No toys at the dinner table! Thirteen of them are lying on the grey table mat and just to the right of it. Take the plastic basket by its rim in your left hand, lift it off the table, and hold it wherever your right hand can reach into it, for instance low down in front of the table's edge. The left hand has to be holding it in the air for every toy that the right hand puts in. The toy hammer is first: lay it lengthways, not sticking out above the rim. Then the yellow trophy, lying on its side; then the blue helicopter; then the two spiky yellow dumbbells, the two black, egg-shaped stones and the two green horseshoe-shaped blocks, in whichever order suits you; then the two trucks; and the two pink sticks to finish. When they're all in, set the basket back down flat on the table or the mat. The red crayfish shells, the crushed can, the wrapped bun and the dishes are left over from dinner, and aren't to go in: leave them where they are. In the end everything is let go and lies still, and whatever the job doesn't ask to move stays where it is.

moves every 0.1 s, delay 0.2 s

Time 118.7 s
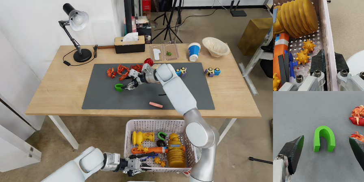C551 R466697422419553525522487597068e561665320 L508720302582557503497509400003e390646235

R486526505497500498500e489522514
R486520504496500500500
R493508503498500500460
R498502502500500500460
R502498502501500500460
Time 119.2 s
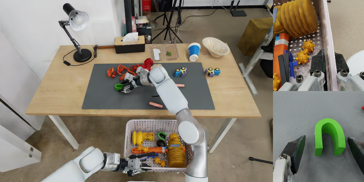C551 R459711424421557521520493598058e555673326 L508720302582557503497509400003e390646235

R501498501501500500460
R501499501500500500460
R501499501500500500460
R502486499501500500490
R503473496502500501490
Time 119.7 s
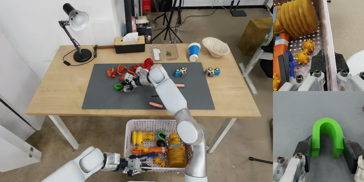C551 R459711424421557521520493598041e555673325 L508720302582557503497509400003e390646235

R511458489505500502490
R518455483506500504490
R513467484505500503490e533485486
R505484488e521496493
R498494491
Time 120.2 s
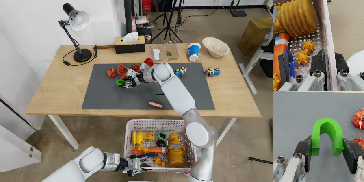C551 R464695421419553525522487597041e562666321 L508720302582557503497509400003e390646235

R500497498
R501498500
R501498500
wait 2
R507499487500503501490
R513499473499506501490
R512500467498505500490
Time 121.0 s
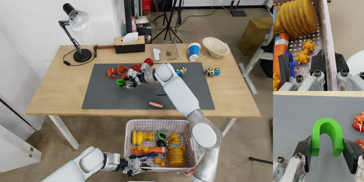C551 R465693418419552526522486597041e568665318 L508720302582557503497509400003e390646235

R508503464498504500490
R510504464498506500490
R512502465498506500490
R510502463498505500490
R512503464498506500490
